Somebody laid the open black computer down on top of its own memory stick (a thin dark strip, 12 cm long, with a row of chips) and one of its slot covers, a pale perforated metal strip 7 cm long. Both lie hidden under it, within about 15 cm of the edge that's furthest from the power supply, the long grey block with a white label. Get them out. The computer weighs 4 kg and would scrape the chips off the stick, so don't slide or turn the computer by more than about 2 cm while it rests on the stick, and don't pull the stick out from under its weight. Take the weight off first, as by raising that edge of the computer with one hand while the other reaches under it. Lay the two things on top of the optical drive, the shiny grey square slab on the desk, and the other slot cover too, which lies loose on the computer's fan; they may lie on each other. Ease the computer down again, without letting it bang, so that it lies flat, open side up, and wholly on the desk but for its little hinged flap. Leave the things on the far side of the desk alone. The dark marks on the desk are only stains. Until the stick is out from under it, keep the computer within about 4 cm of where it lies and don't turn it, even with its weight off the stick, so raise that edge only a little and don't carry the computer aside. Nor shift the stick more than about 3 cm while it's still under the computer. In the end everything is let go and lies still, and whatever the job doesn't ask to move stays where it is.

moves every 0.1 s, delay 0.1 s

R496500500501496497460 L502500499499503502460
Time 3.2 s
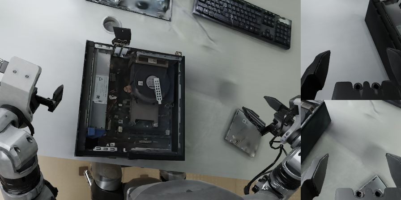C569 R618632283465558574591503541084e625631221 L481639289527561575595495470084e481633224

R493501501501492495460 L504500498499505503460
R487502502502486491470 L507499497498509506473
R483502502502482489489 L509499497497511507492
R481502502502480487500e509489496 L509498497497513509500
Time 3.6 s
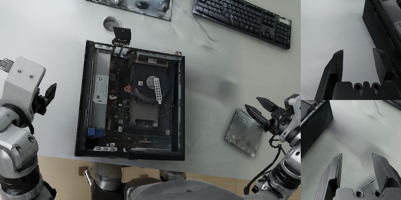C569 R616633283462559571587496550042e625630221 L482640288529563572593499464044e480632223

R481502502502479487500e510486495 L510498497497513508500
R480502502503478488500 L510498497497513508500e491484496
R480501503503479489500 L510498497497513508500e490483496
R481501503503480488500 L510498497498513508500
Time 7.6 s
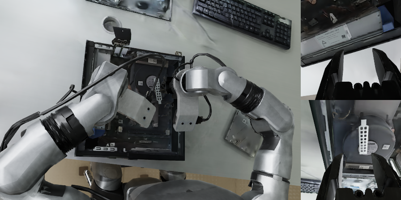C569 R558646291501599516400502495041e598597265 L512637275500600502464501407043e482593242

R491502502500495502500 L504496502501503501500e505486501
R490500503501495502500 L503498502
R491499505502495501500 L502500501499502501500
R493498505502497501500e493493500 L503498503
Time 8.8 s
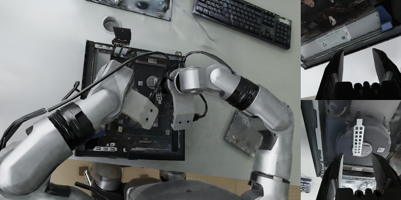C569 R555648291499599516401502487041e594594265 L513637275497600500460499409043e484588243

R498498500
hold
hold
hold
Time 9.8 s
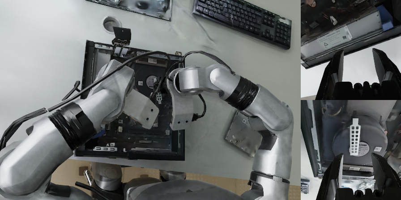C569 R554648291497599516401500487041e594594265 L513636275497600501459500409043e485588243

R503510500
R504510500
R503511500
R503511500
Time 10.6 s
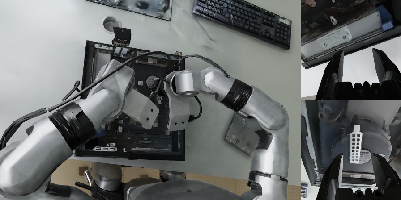C569 R554653291497599516401499486041e594597266 L513636275497600501459500409043e485588243

R503508500
R503508500
R503508501
R503508501
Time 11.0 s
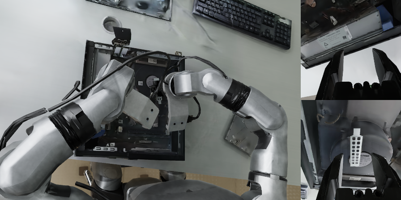C569 R554655291497599516401499486041e594598266 L513636275497600501459500409043e485588243

R503507500
R503507500
R503508500
R503508500
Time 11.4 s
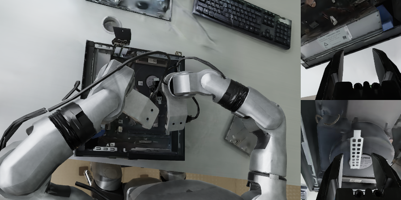C569 R554656291497599516401499486041e594599266 L513636275497600501459500409043e485588243

R504508500
R500500500500500500500
hold
hold
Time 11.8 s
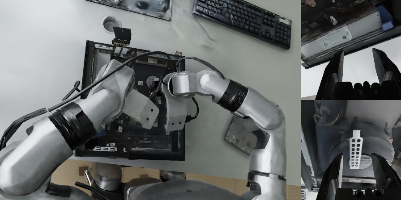C569 R554656292497598517401499486041e594599266 L513636275497600501459500409043e485588243

hold
R501501500500500500494
R501501500500500500494
R501501500500500500488
R501501500500500499488
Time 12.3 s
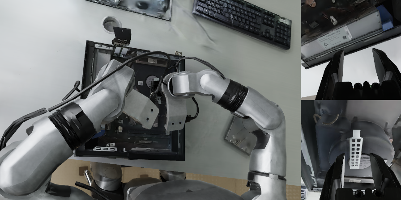C569 R554656292497598517401499486034e594599266 L513636275497600501459500409043e485588243

R501501500500500500488
R501501500500500500488
R501501500500500500488
R500501500500500500490
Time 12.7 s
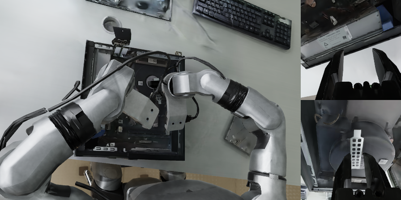C569 R554656292497598517401499486016e594599266 L513636275497600501459500409043e485588243

R501501500500500499492
R500501500500500499493
R500501500500500500495
R500500500500500500495
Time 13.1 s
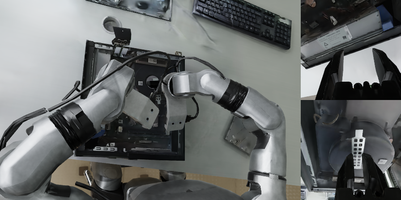C569 R554656292497598517401499486013e594599266 L513636275497600501459500409043e485588243

R500500499500500500504
hold
hold
hold
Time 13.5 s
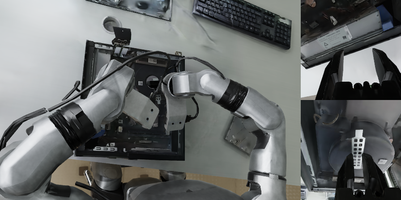C569 R554656292497598517401499487013e594599266 L513636275497600501459500409043e485588243

R502492500
R503484499
R510474497 L506501500501503500500
R515466495 L512502500501507501500
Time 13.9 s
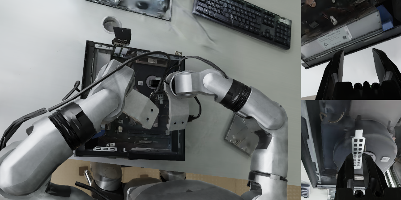C569 R556654292498598518401500487013e595597265 L513636276497600501459500409043e485588243

R513473495 L512502500501507501500e508490503
R518484491 L514502500501509500500e510488504
R526492490 L516505498500510500500
R532494490 L518509497499511501500
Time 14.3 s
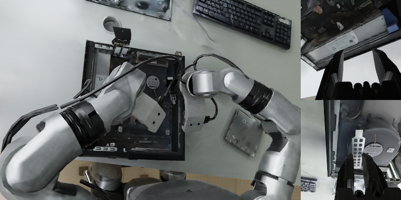C569 R564646290498598518401501488013e603593263 L518636276497600504450502413043e488585245

R531497488 L520506498500511501500
R533497489500497500500 L520505499501512501500
R533497490 L520504500501512500500
R533499490 L521504500501512500500
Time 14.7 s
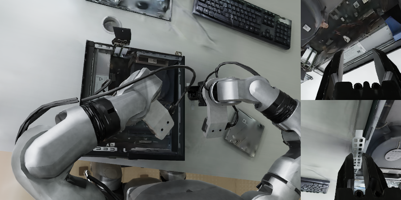C569 R577646287499599517401500489013e614591256 L526639275496600504438501421043e492584248

R535501490 L521504500501512500500e515494508
R535501490 L520504501502512500500e516494507
R534504490 L518505500501511501500
R534508491 L518506500500511501500
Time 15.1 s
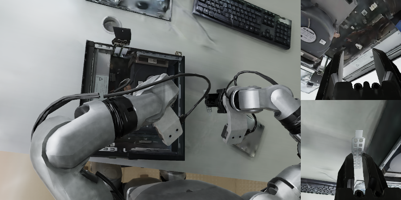C569 R591646283498599516401500488013e622590249 L533640276496600507426502433043e498583251

R535510492 L519504501501511501500
R535510492 L519504502502511500500
R536510492 L520504502502512500500
R537511493 L520504502502512500500
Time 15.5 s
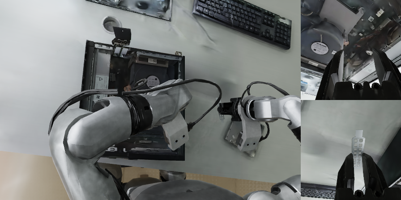C569 R604651279498599516401500487013e627590241 L540642275496600508417501444043e503583254

R538511494 L521503502502512500500
R540511495 L521503502502511500500
R540511494 L520503502502511500500
R541511494501499498500 L520503502502511500500
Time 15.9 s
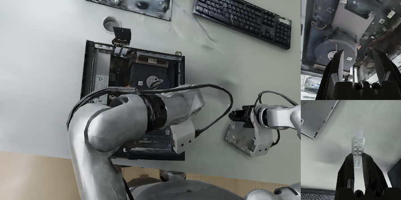C569 R616655275497599515401499486013e630590235 L548643275496599510410501457043e509584256

R542511494 L520503502501512500500
R543512493 L520503502501512500500
R544513491 L520503503502512500500
R544513491 L520503503502512500500
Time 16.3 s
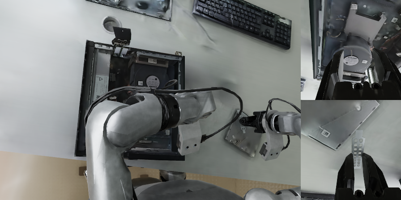C569 R629660272496599515401499485013e631590231 L555644275497599512404501472043e515586258

R543512491 L519503502502511500500
R532507493 L513502502501507500500
R527508494 L512502502501507500500
R523510494 L513502502501507500500
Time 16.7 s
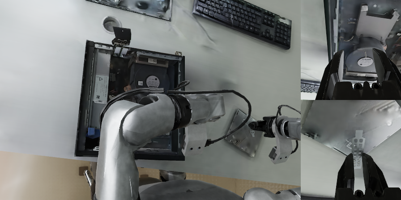C569 R640663270497599516401499485013e631592231 L561645275498599514401501484043e521587258

R525511493 L514502502501508500500
R522508494 L511502502501506499500
R519506494 L509502502500505500500
R514504495 L505501502e506498498
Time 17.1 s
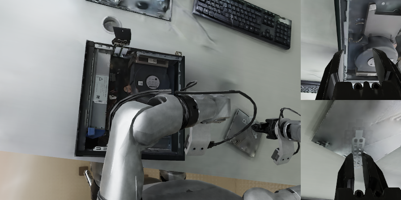C569 R646667269496599517401499484013e632594232 L566646276499599515400500493043e525588259

R512505495 L505501502500503500500e506498498
R510506495 L504501502501503500500
R510507494 L506502500500503500500
R510506494 L506501502500503500500
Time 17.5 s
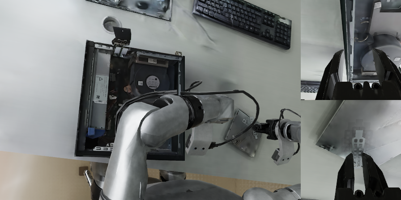C569 R648669269496598517401499484013e632595232 L569647276500599516400500499043e527588258

R510506494 L506501502501503500500
R509506495 L505501502501503500500
R509504495 L503501502
R508502495 L501500502
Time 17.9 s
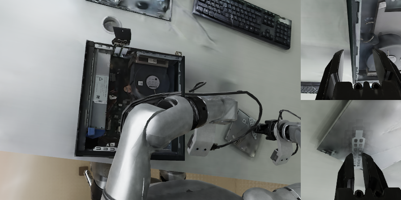C569 R649671269496598517401499484013e632597233 L571647276501599516400500503043e529589258

R507501495
R507501495
R507500494
R507500494
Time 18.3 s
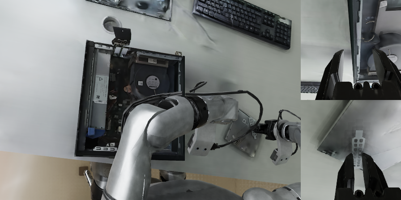C569 R649671269497598517401499484013e632597233 L571647276501599516400500503043e530589258

R505500496
R504500497
R504499498
R502499499
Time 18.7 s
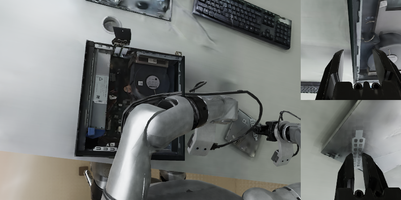C569 R650671268498599516401500485013e632597233 L571647276501599516400500503043e530589258

hold
hold
hold
R500500500500499500516 L500506500
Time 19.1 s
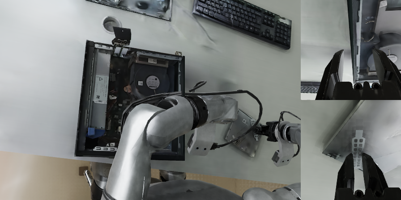C569 R650671267498599516401501485013e632597233 L571647276501599516400500503043e530589258

R500500500500499500516 L501512500499501500500
R500500500501499500510 L501517500
L501518501
R497494499499505501500 L500517501
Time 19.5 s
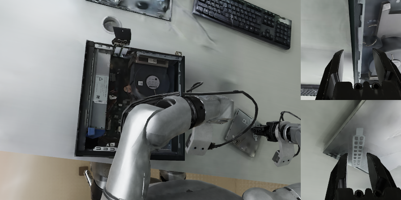C569 R651671267498599516401501484027e632597233 L572651276502599515400501504043e530592258

R494488498498509501500 L500517501
R491481497496515501513 L500514501
R487479498495518502513 L500511501
R482486499494520504507 L499506501501500501460
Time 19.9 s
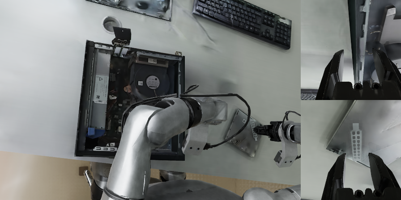C569 R650666267501599514400502496036e632594232 L572656276502599515400501504043e531595259

R480493500493521505500 L499503500501500501460
R478499502493521506500 L499501500500500501473
R478500505494522506500 L500501500500500501482
R478500505494522506500 L500501499500500501482
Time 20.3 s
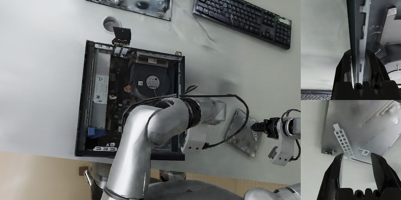C569 R645664267500600506402499522040e631594234 L572657276501599515400501504019e531595259

R477499506494521506500 L500501500500500501482
R477499507495521507500 L499499500500500500490
R476499507495521507500 L499497500500501499490
R476500506495522507500 L498494500500501497490
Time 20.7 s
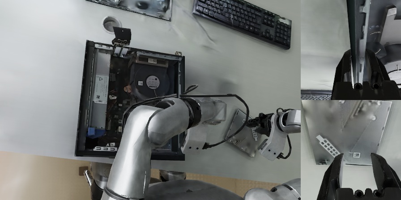C569 R639664268496600498412497547040e630596238 L572657276501599515400501504019e531595259

R475500507494522507500 L497492500500500497490
R476500508495522507500 L497490500500500497490
R476499508495522507500 L497489502501500497490
R476499507494522506500 L498489503
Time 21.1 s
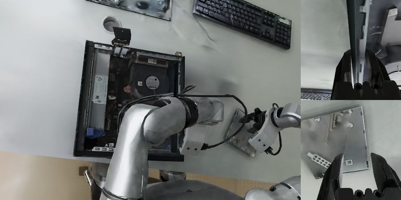C569 R632664269490599493427497568040e629597239 L571656275505599514400504505019e529594259

R475500507494521507500 L499488504
R474500507494521507500 L500489506502499498490
R474500507494521507500 L501489506502498498490
R471501508495518511512 L501489507502498498490
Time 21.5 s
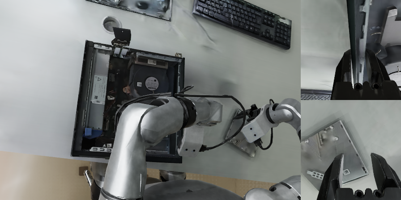C569 R626664271482598489447500585040e629597240 L570656274505599513400504506019e528594259

R470502508496516514512 L501489507503498498490
R467502508497513518507 L501489507503498498490
R468502509497512520500 L501490507503498498490
R467502510498511522500 L501490507502498498490
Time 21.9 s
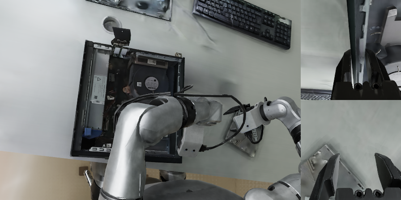C569 R617666272466593488464499593051e628600241 L570656274506599513400505506019e527593259

R467500512499511523500 L501491506502499498490
R467498513500511522500 L501491505502499497490
R467498514500511522500 L500491504502499497490
R467498514500511522500 L499489503502499496490
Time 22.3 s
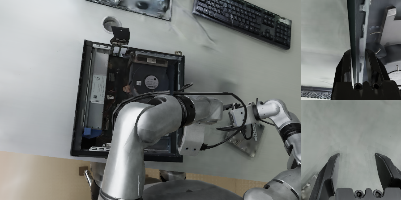C569 R607668273443582490477496597052e627607243 L570654275507599513400506505019e526592259

R467498514500511523500 L499489503501499495490
R468497513500511522500 L498488503501499495490
R468497514500512522500 L497488503501500495490
R469497514500512522500 L497487502501500495490
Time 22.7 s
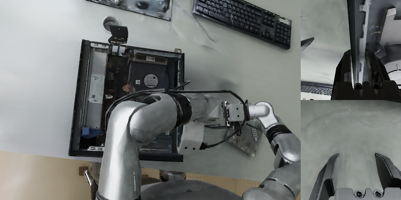C569 R596669276424565496491496599052e625615243 L568651275511598514401510504019e523591259

R469497514499512522500 L497488501501500494490
R472496513500511521500 L497489501501500495490e486499500
R477495512500509518500 L497490501501500495490
R481495511501508515500 L499492501500500496490
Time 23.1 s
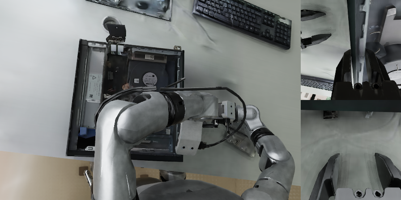C569 R586671278411546505504498600052e621623243 L567647276516598514401516504019e518589259

R489495509501505510500 L500495500
R490496507501504509500 L500496500
R490496506500504508500 L500495500500500497490
R489496506500505509500 L499495500500500497490
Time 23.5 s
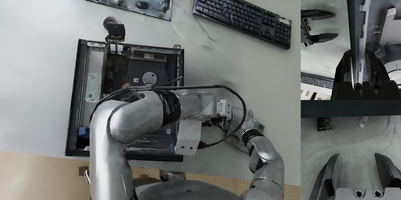C569 R582671280407536510510500599052e618627243 L566645276518597514402518504019e516589259

R489496505500504508500 L499495501
R490497505500503507500 L500497501
R494496504501502505500 L499496501501500497490
R497496503501501503500 L498494501501500497490
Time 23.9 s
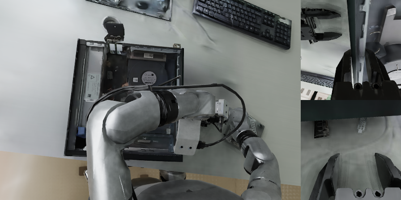C569 R580671281406530513514501599052e616630243 L565644276520597514402520504019e515588259

R497496502 L498494501501500497490
R497496502 L499495501
R497496502 L501496501
R497496502 L501497501
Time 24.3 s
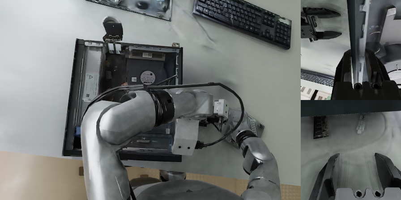C569 R580671281405529513514501599052e616630243 L564643276521597514402521504019e513588258

R498497501 L502497501
R498498501 L502497501
L502497501
L501497501
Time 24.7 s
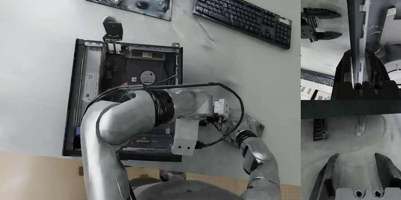C569 R579670281405528514515501599052e616630243 L564643276522597514402521504019e513588258

L501498501
L502498501
L502498501
L502499500
R498501498 L502499501
R496501496500498500500 L501499501
R495502494 L501499500
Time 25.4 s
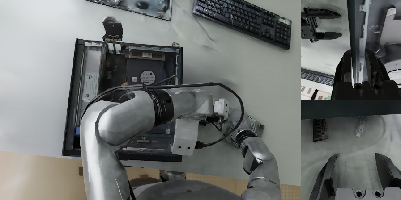C569 R579670282405527514514500599052e616630243 L564643276522597514402521504019e512588258

R496504492499497498500 L502499500
R495503491499497497500
R496504491499496497500
R495503491499496498500
